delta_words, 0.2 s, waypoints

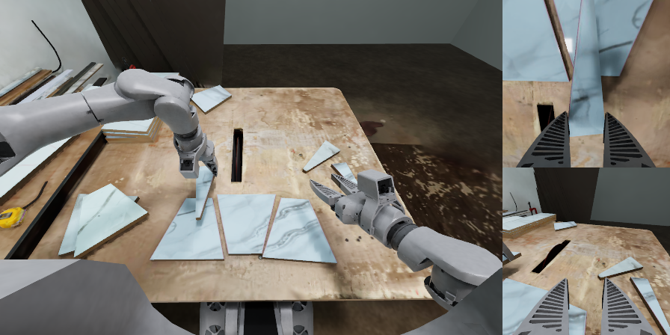R 211 470 360, -26 46 85, 96 -1 29, 62. L -164 552 460, -1 97 23, -100 -1 -1, 64. Base. Head 0 48. Camera 635, 0 75 66, 100 0 0

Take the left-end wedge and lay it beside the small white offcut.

R left 30 down 16 away 18 tipnear 2 ccw 7 tipright 1 open 1 L right 48 away 14 ccw 9 close 40 B500500500 E500499
